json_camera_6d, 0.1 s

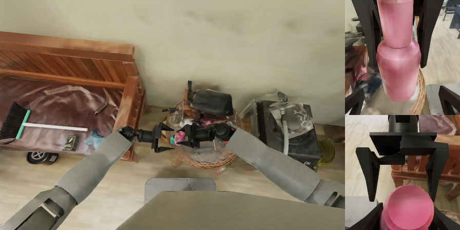R 31 105 800, -86 16 48, 3 -93 36, 51. L -4 118 827, 95 14 27, -4 93 -37, 89. Base. Head 0 68. Camera 1115, 0 -37 -93
{"right": {"position": [0.031, 0.105, 0.800], "rotation": [-0.501, -0.329, -0.800, 0.030, -0.931, 0.364], "gripper": 0.051}, "left": {"position": [-0.004, 0.118, 0.827], "rotation": [0.300, -0.339, -0.892, -0.039, 0.930, -0.366], "gripper": 0.089}, "base": [0.000, 0.000, 0.000], "head": [0.000, 1.194]}

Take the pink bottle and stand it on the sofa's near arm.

{"right": {"position": [0.031, 0.105, 0.800], "rotation": [-0.501, -0.329, -0.800, 0.030, -0.931, 0.364], "gripper": 0.038}, "left": {"position": [0.009, 0.119, 0.828], "rotation": [0.293, -0.341, -0.893, -0.040, 0.929, -0.368], "gripper": 0.090}, "base": [0.000, 0.000, 0.000], "head": [0.000, 1.193]}
